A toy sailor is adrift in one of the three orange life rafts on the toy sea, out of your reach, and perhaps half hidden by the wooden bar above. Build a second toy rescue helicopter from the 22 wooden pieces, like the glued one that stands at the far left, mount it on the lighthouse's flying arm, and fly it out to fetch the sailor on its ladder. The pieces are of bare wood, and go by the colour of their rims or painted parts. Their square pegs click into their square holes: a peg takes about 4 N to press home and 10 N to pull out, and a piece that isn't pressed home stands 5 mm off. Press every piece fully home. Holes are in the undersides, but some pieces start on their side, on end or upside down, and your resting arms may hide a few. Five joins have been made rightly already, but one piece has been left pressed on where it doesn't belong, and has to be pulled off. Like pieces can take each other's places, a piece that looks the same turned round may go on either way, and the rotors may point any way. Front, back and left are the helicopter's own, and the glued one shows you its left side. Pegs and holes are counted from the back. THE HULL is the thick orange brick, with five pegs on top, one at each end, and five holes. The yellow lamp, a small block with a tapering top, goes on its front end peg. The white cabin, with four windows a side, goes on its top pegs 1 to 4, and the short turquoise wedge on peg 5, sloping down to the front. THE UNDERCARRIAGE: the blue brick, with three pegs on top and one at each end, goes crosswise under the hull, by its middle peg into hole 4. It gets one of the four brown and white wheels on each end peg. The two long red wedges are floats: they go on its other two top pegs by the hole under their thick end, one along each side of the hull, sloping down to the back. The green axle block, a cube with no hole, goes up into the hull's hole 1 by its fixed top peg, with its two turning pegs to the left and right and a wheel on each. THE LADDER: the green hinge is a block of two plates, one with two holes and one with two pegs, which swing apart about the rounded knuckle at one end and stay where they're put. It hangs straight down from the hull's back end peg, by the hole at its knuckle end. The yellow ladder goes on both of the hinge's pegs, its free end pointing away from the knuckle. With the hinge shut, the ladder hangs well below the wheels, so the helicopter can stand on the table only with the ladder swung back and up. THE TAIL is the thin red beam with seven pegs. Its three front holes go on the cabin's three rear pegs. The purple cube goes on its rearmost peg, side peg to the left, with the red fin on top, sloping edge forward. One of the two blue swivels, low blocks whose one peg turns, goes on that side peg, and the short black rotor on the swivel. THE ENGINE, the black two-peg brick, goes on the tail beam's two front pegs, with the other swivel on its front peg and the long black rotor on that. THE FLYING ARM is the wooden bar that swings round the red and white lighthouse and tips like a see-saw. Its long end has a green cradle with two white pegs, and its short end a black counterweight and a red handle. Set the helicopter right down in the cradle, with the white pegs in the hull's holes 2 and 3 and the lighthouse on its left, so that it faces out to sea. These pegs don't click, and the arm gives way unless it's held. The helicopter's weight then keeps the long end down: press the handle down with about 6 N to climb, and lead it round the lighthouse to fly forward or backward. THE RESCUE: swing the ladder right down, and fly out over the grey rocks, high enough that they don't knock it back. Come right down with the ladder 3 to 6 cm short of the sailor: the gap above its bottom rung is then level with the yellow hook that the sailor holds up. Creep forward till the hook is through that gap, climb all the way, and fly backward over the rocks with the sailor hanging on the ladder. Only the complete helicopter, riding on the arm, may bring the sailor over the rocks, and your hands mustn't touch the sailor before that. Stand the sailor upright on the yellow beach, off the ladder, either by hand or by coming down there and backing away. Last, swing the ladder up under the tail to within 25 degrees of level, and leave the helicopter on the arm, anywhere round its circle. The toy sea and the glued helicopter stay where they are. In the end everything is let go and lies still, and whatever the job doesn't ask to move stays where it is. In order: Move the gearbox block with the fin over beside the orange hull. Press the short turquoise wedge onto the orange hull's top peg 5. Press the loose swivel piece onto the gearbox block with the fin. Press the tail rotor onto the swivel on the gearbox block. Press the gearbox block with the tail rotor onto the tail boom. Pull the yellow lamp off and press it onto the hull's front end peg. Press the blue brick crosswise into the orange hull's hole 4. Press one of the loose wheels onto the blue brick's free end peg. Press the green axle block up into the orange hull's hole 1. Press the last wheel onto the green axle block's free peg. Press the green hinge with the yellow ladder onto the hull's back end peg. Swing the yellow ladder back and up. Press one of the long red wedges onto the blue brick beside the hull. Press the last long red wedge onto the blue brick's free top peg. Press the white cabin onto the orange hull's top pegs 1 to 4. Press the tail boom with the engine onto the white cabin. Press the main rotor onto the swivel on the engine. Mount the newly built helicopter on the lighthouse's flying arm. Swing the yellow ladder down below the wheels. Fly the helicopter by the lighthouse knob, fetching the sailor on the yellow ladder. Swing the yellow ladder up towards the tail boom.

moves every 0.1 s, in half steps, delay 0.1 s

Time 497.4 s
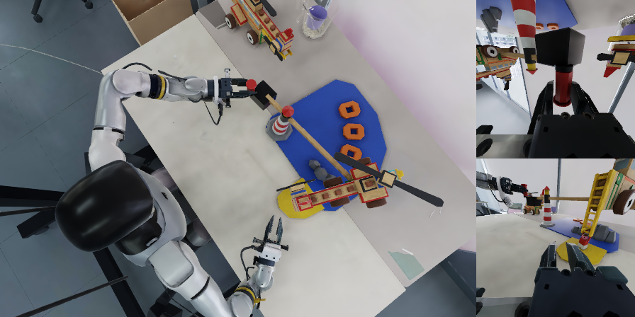C579 R530708246528502596596497472015e496675190 L514683336599513505495501600022e431654324

L509496509502494499490
L509496509
L508498507502496499490
L509496509502494499490
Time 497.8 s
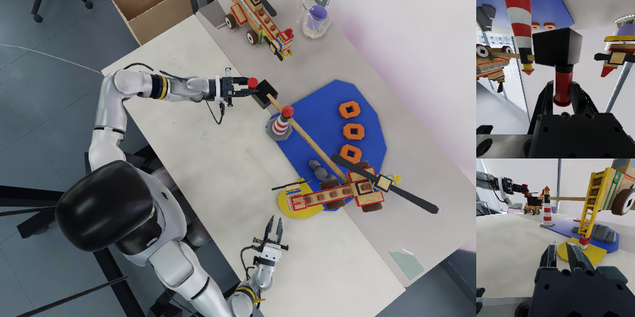C579 R530708246528502596596497472015e496675190 L515683337599513508491501600022e432654324

L509496509502494499490
L510496511502494499490
L513496511502492499490
L514496513502492499490
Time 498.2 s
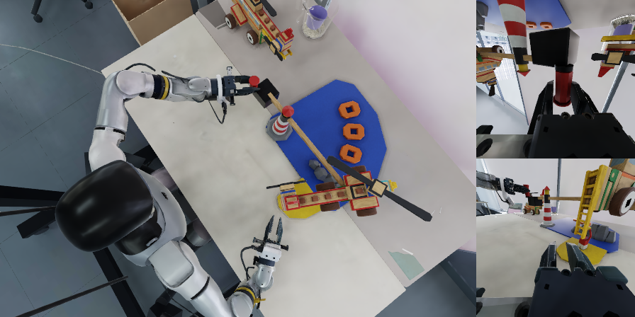C579 R530708246528502596596497472015e496675190 L516683339598513513487501599022e434654323

L516498517502490499490
L518496518502488499490
L522496520502486499490
L524496519502486499490
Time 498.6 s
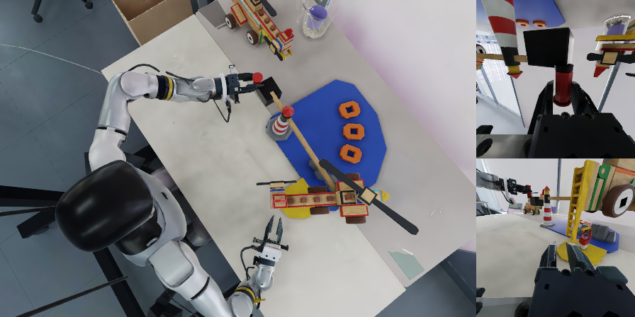C579 R530708246528502596596497472015e496675190 L519683342597513520480501598022e436655323

L525496521502486499490
L523496517502486499490
L515496512502490499490
L515496508502492499490
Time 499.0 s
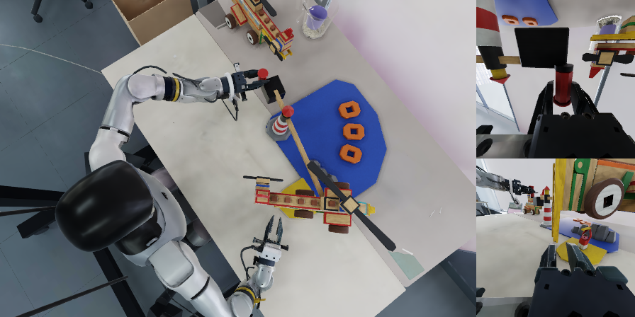C579 R530708246528502596596497472015e496675190 L523683345595513528472501596022e440656322

L515496508502492499490
L516496510502492499490
L515496508502494499490
L518496509502492499490
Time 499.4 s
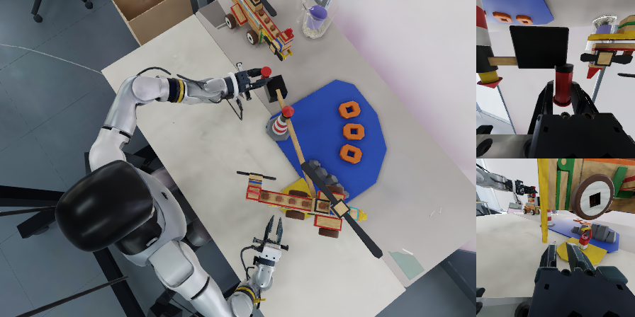C579 R530708246528502596596497472015e496675190 L525683347594513532467501595022e443657321

L513496507
L511496503
L507496501502498499490
L505494502
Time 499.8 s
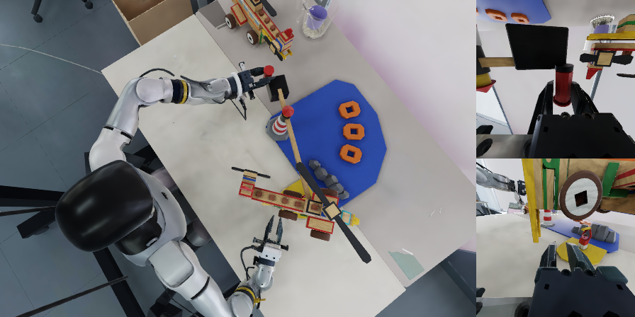C579 R530708246528502596596497472015e496675190 L526683348593513535464501593022e444657320

L504496500
L504496500
L504496500
L504496500
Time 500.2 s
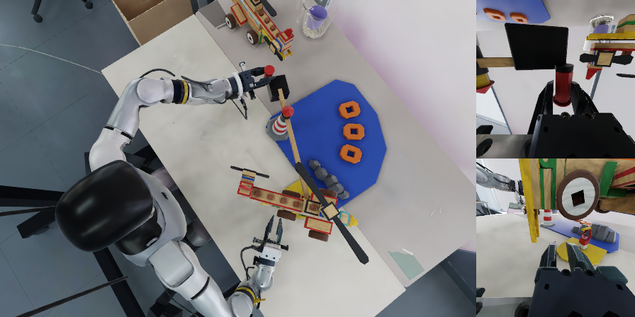C579 R530708246528502596596497472015e496675190 L527683348592513536464501593022e445657320

L502496499
L502496499
L502496499
L502496499
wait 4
R503498510505502513500
R506494520509504525500
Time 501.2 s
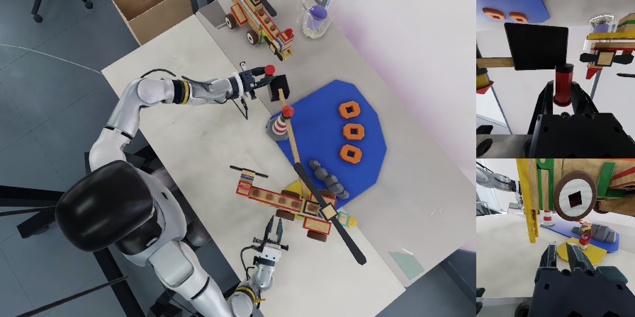C579 R529708246528502596596498472015e497675191 L527683348592513536464501593022e445657320

R509494534510504527500
R511494537508504520500
R510498536507504517500
R504502525505502513500
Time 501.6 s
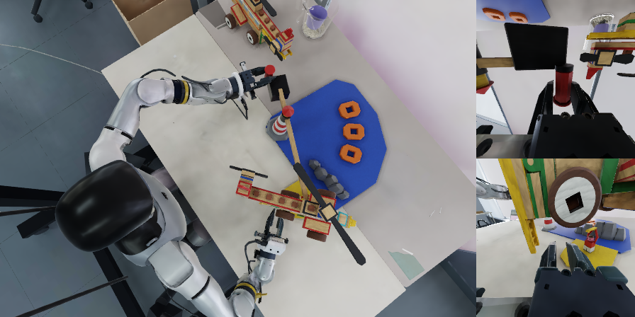C579 R531707252529501596595512471015e498675192 L527683348592513536464501593022e445657320

R504502520502502508500
R506502520
R506500520
R504502520
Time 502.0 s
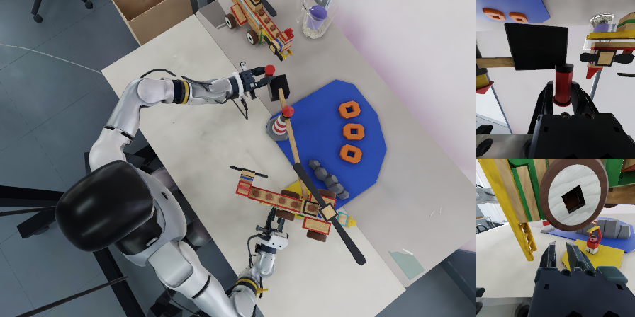C579 R532707255532501595594516469015e499676193 L527683348592513536464501593022e445657320

R503502519
R503502519
R502500512
R499500507
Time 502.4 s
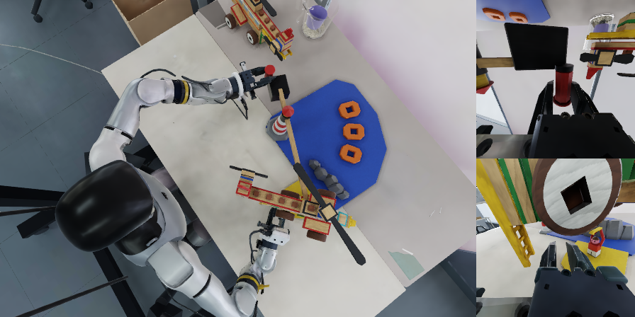C579 R533708257532501595594516469015e499676194 L527683348592513536464501593022e445657320

R499498503
R497498504
R498498505
R498498505
R499498503
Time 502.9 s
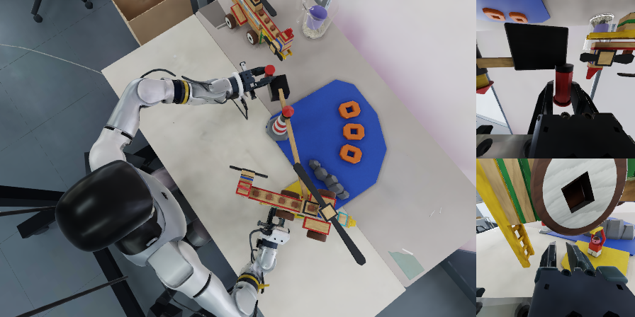C579 R533708257531502595594516469015e499676194 L527683348592513536464501593022e445657320

hold
hold
hold
hold
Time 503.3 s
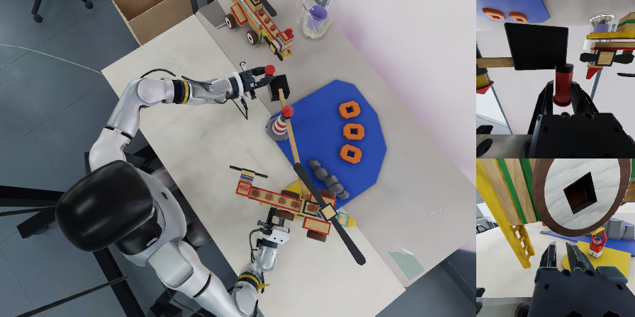C579 R533708258531501595594516469015e499676194 L527683348592513536464501593022e445657320

R491500505
R483500507
R473498510
R472498508
R462498509
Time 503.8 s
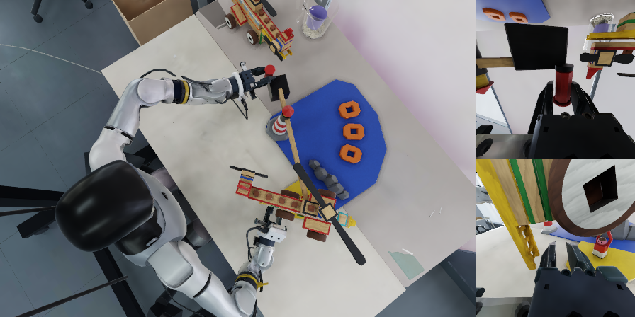C579 R530708259531501595594516469015e499676194 L527683348592513536464501593022e445657320

R452498512
R442492515
R439488516
R436480516
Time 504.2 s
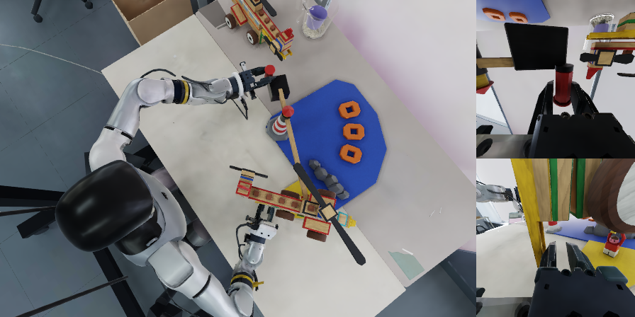C579 R522707261533502595593515468015e498675192 L527683348592513536464501593022e445657320

R434474517
R437466517
R440462518
R445452515
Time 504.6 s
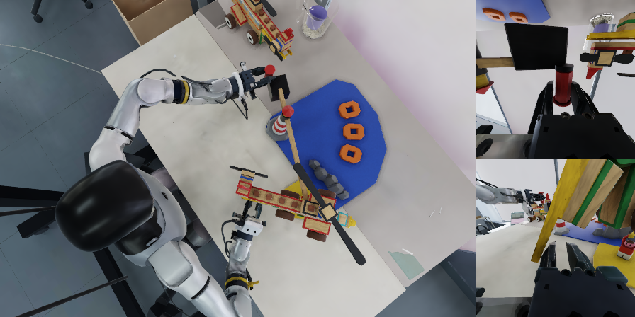C579 R513702264532502595593515468015e498672191 L527683348592513536464501593022e445657320

R451448514
R456442512
R461440512
R468436508
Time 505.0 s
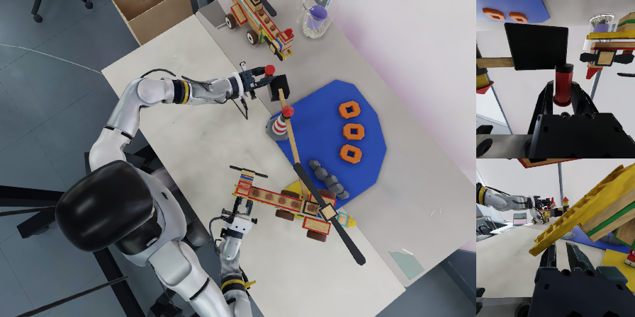C579 R507693266532503595594514468015e499666189 L527683348592513536464501593022e445657320

R474436507
R482456505
R488476504
R496502502
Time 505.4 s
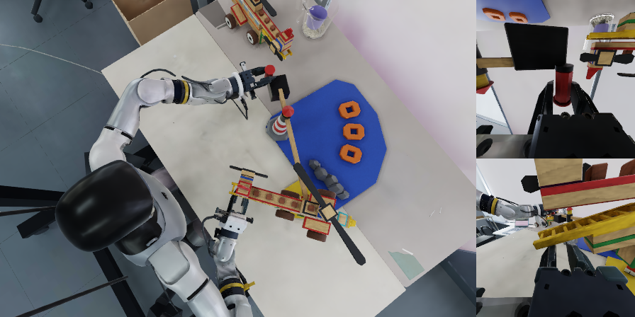C579 R504686267531502595594514469015e499661188 L527683348592513536464501593022e445657320

R500518500
R495516482 L500500500500500500525
R486508465 L500500500500500500525
R480500454 L497504499499500503520
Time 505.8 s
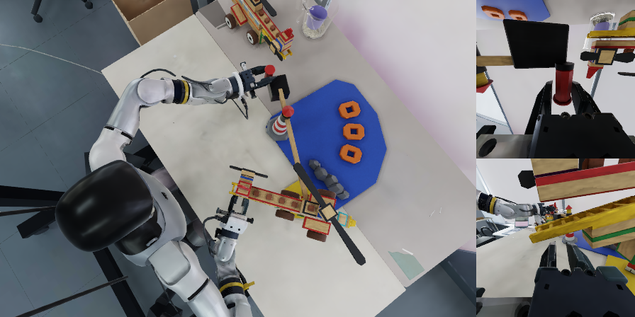C579 R504689264532503595594514468015e499662188 L527680348593509536464501593043e445657320

R480496454 L494520501499500507500
R486496469 L495520498498500505500
R490496485 L498516496
R494498497 L492512493
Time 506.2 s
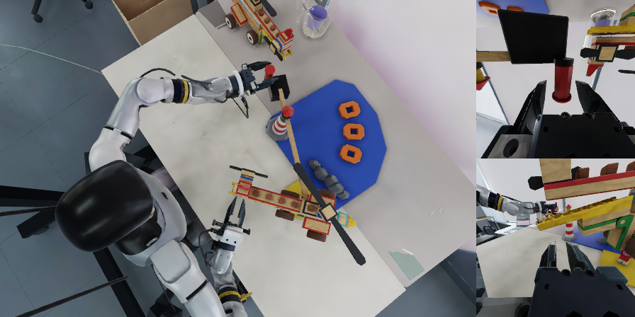C579 R502688259531501595594514469015e497659186 L527682348593511536463501593046e444657320

R494502497 L485506490
R494502497 L467500485
R495500498 L460494480
L470494482
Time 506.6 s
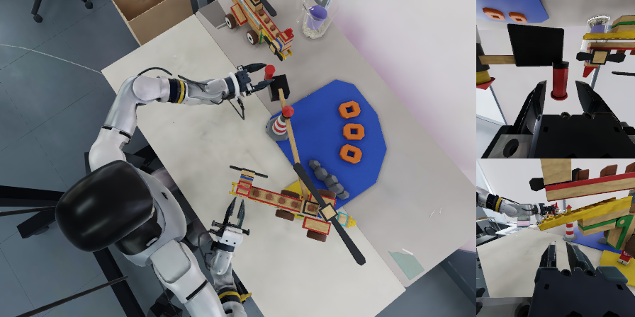C579 R502688258531501595594514469015e497659186 L521682348592513538462501592046e441656322

L479492477
L479492482
L478492484
L481494485
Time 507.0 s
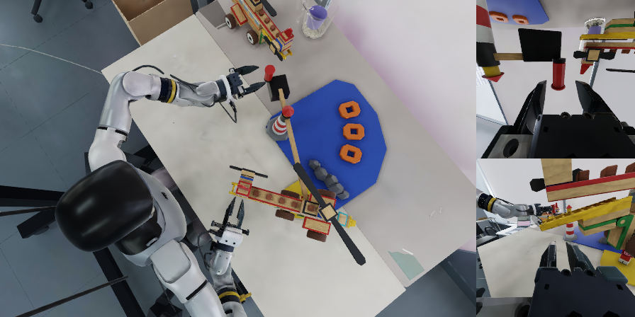C579 R502688258531501595594515469015e497659186 L517682345592513537462501593046e437654323

L489494488
L489494488
L490494489
L485494490
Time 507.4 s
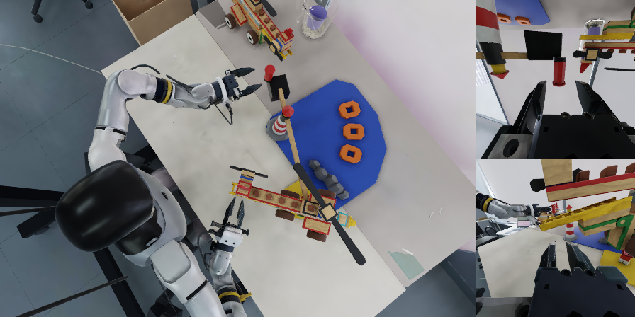C579 R502688258531501595594515469015e497659186 L515682344592513537463501593046e434653323

L487494489
L493494490
L497494495
L500496496
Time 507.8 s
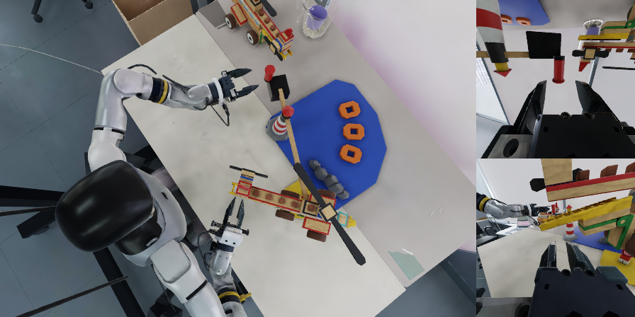C579 R502688258531501595594515469015e497659186 L513681343592513537463501593046e433652323

L500496496
L502496495
L501496497
L501496497
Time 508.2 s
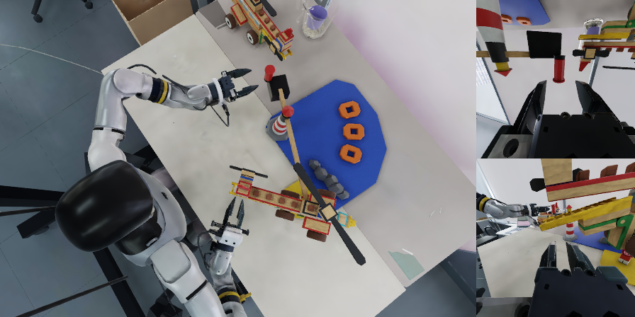C579 R502688258531501595594515469015e497659186 L513681343592512537463501593046e433652324

hold
hold
hold
hold
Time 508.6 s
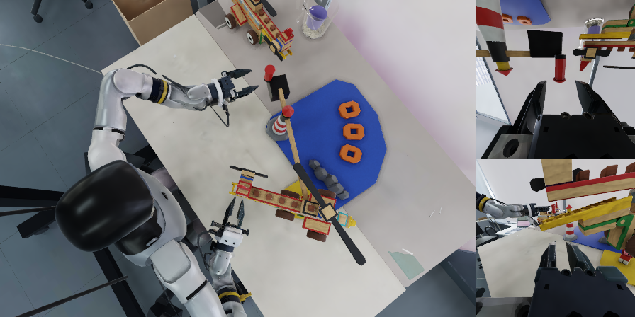C579 R502688258531501595594515469015e497659186 L513681342592512536463501593046e433652324

hold
hold
hold
hold
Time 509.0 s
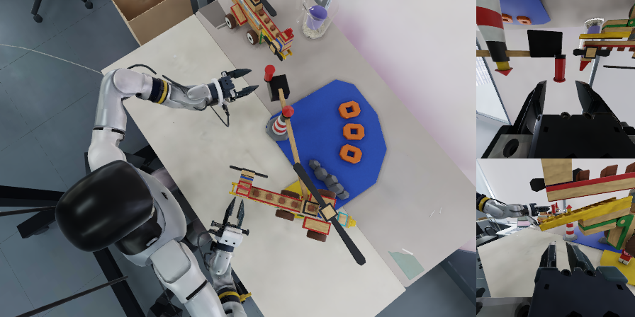C579 R502688258531501595594515469015e497659186 L513681342592512536463501593046e433652324

hold
hold
hold
hold
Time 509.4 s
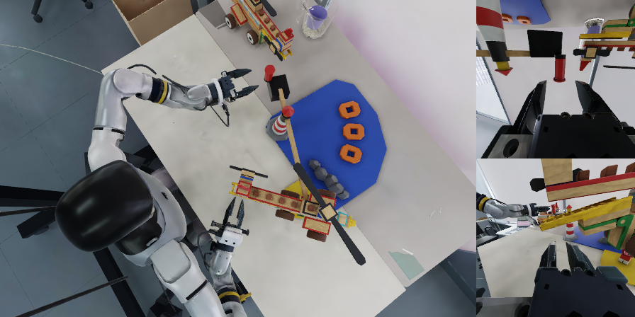C579 R502688258531501595594515469015e497659186 L513681342592512536463501593046e433652324

hold
hold
hold
hold
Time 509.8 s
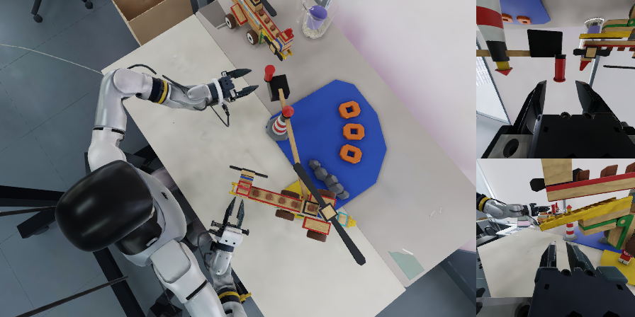C579 R502688258531501595594515469015e497659186 L513681342592512536463501593046e433652324

done
